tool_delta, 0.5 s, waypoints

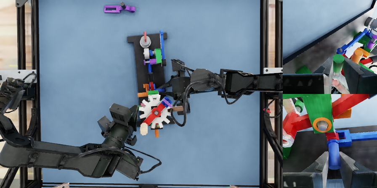R 55 662 0, -85 50 -14, -10 10 99, 13. L -40 624 -68, 42 62 66, -8 -71 70, 14. Camera 697, -3 100 -2, 100 3 0

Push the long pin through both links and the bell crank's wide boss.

R500500500500500500487 L491500505500500500486
